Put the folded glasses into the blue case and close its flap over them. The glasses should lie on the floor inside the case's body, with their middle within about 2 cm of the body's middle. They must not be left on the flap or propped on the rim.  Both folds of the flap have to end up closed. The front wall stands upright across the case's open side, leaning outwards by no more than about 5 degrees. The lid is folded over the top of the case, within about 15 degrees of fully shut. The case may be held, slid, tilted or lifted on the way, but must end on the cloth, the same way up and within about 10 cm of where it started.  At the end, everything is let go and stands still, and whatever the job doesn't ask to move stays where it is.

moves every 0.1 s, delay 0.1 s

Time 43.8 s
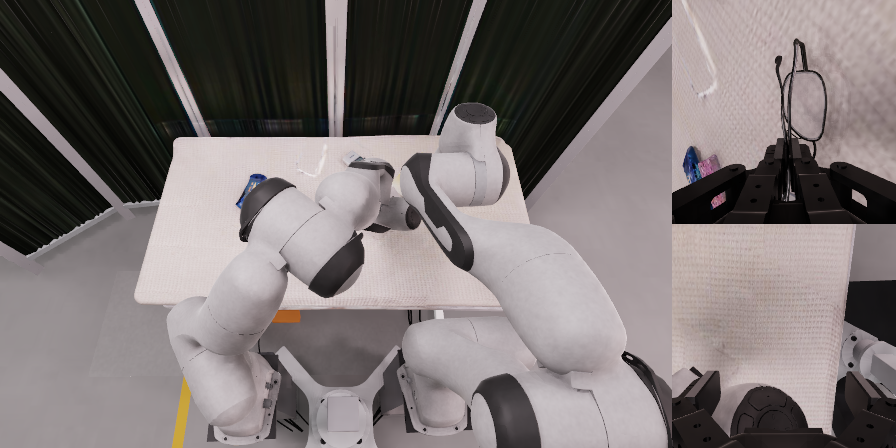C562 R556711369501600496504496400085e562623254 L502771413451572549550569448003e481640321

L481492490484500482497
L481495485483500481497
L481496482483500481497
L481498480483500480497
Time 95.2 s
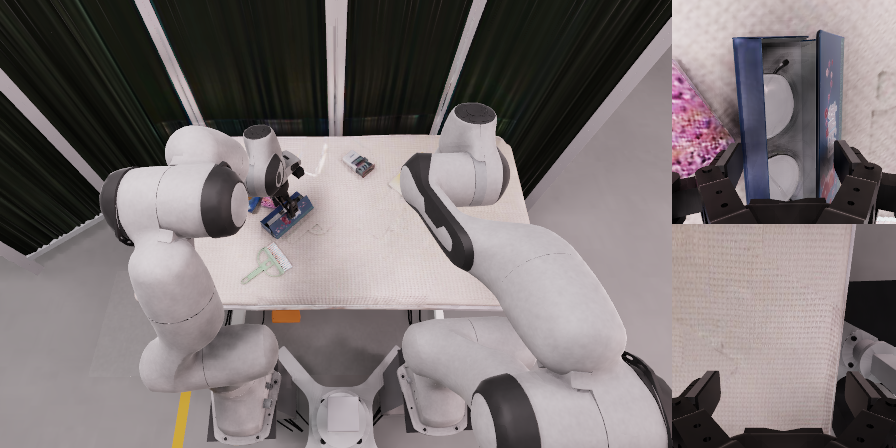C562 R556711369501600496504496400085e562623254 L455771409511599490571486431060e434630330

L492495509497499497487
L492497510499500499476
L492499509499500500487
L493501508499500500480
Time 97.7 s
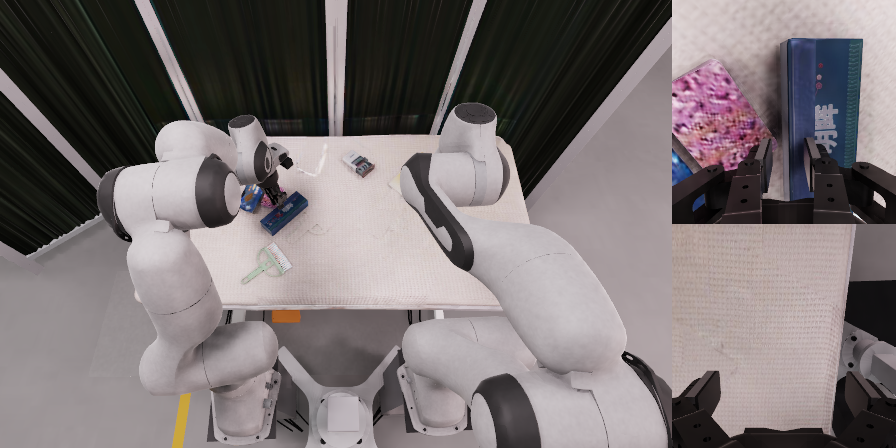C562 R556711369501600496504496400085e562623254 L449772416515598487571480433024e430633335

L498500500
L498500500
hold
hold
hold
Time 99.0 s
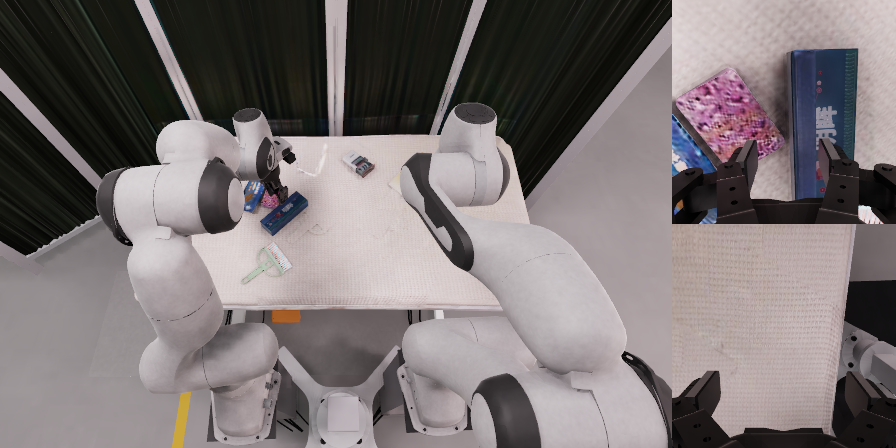C562 R556711369501600496504496400085e562623254 L450763418508599493571490430050e433629329

L501465471506498507530
L495486478503498503516
L492500486
L493506491
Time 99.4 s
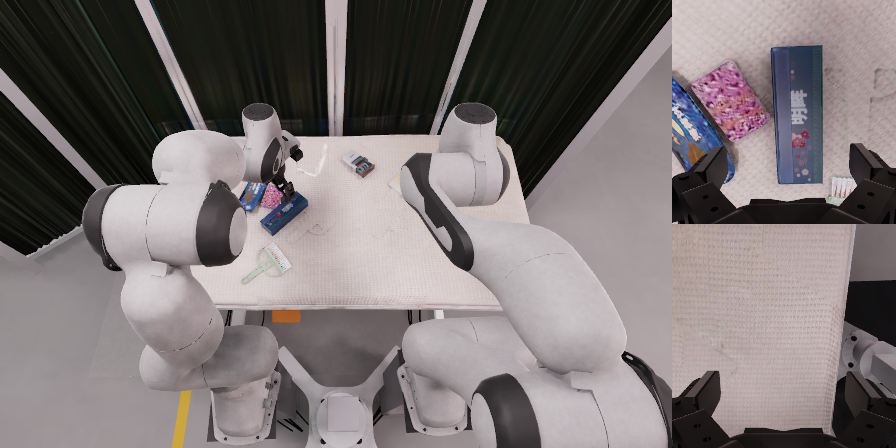C562 R556711369501600496504496400085e562623254 L452750413500600500571500430085e437622316

L495506493
L497504494
L498503495
L498501497
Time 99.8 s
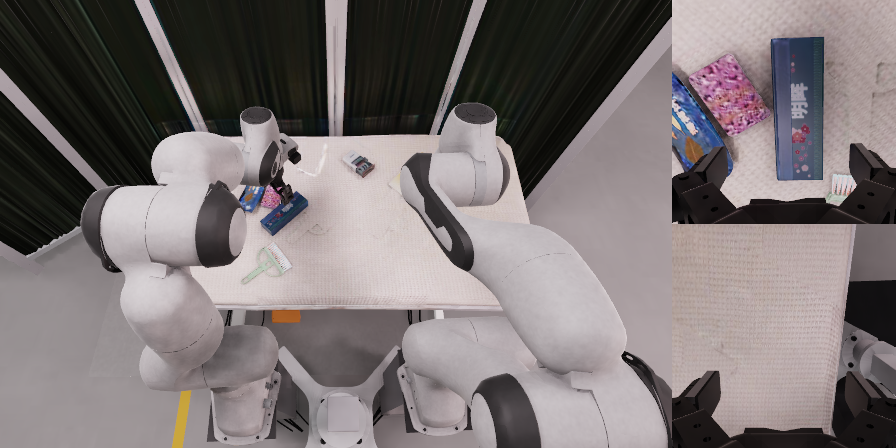C562 R556711369501600496504496400085e562623254 L451752411500600500572500431085e437622315

L498500498
L498499499
L498499500
L498498500
L498498500
L498499499
L498499499
L498498499
L498498500
L498498500
L498498500
L498498500
L498498500
L498498500
L499498500
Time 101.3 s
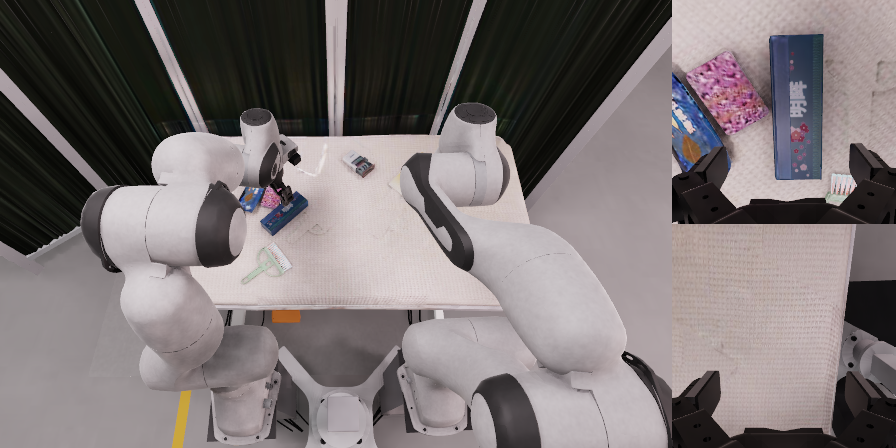C562 R556711369501600496504496400085e562623254 L451752411500600500572500431085e437622315

hold
hold
hold
hold
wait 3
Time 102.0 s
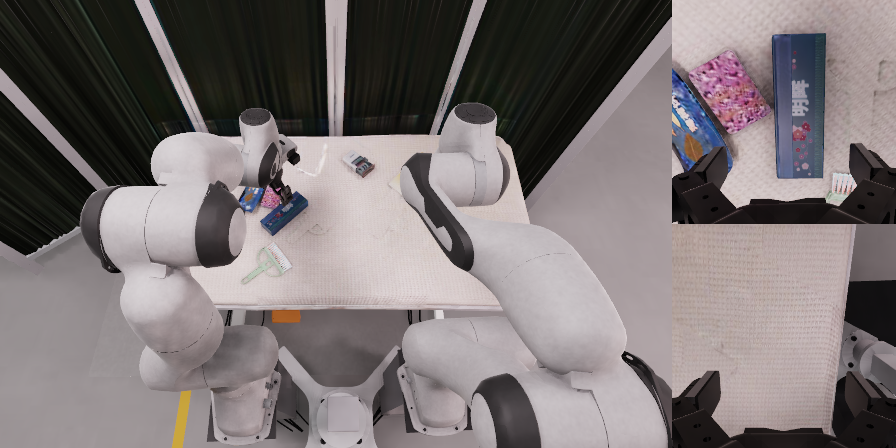C562 R556711369501600496504496400085e562623254 L450752411500600500573500431085e437622315

hold
hold
hold
hold
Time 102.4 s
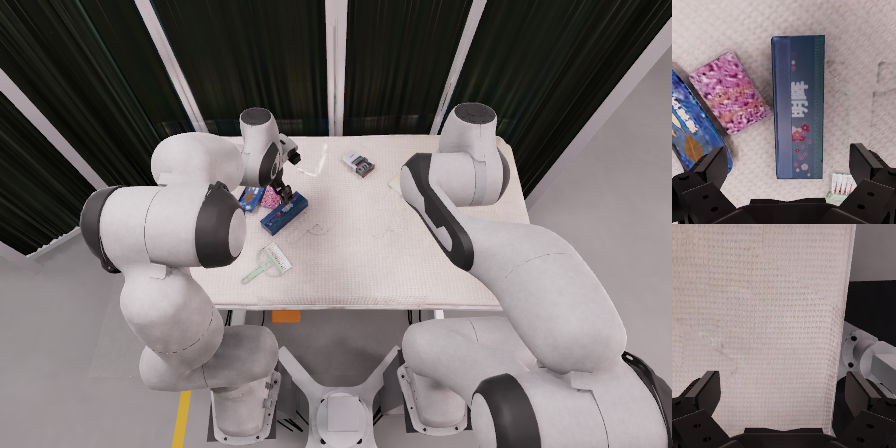C562 R556711369501600496504496400085e562623254 L451752411500600501572500431085e437621315

hold
hold
hold
hold
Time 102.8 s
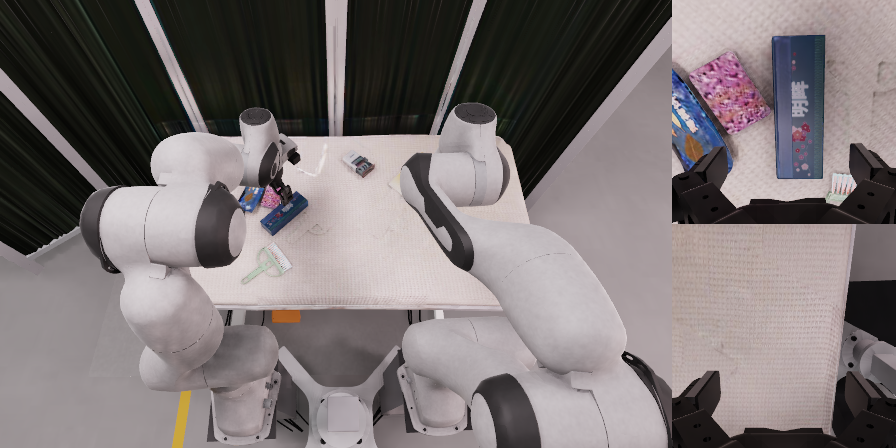C562 R556711369501600496504496400085e562623254 L451752411500600501573500431085e437621315

done
